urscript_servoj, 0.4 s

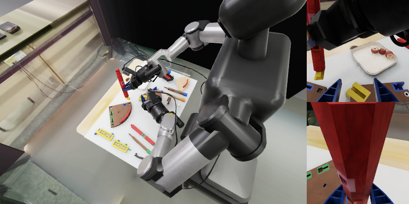R joints -66 -33 78 -80 -20 34 -12, 540 32 146, 65 42 -63, 37 -90 -21, 28. L joints -30 51 -78 -116 -54 46 -14, 378 26 179, 80 -54 -28, -53 -84 10, 41. Camera 104 436 910, 24 -45 -86, -88 -47 0
servoj([-1.1482, -0.5763, 1.3528, -1.3929, -0.3486, 0.5950, -0.2150]) # right
rq_move(185) # right
servoj([-0.5177, 0.8915, -1.3688, -2.0210, -0.9430, 0.7975, -0.2468]) # left
rq_move(152) # left

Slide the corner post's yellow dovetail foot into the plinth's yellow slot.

servoj([-1.1655, -0.6206, 1.4934, -1.2307, -0.3406, 0.2149, -0.3843]) # right
rq_move(255) # right
rq_move(151) # left
